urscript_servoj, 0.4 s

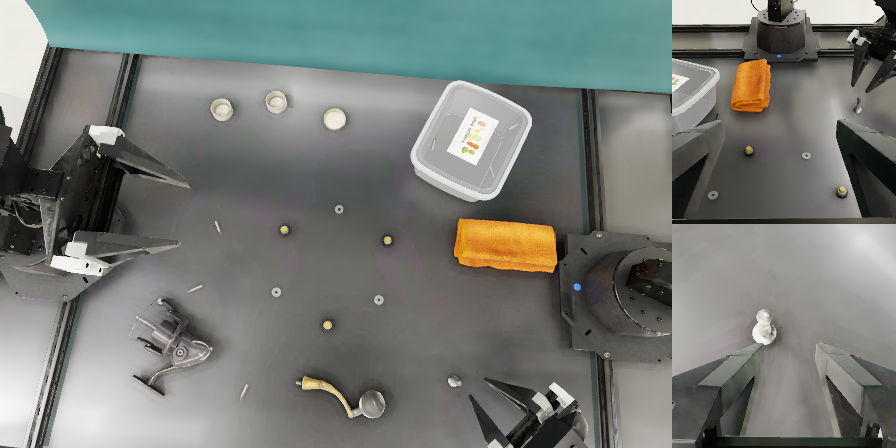R joints 69 15 40 -50 72 141, -170 -237 49, 55 57 -61, 75 -66 6, 28. L joints 0 -54 66 0 -6 0, -3 174 286, 0 -99 -11, -100 0 1, 61. Camera -118 -21 722, 26 4 -96, 10 -99 -1
servoj([1.1981, 0.2543, 0.6984, -0.8794, 1.2536, 2.4680]) # right
rq_move(135) # right
servoj([-0.0086, -0.9444, 1.1525, 0.0017, -0.0989, -0.0070]) # left
rq_move(0) # left

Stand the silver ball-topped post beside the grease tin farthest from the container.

servoj([1.2724, 0.3306, 0.6648, -0.9441, 1.3498, 2.6178]) # right
rq_move(137) # right
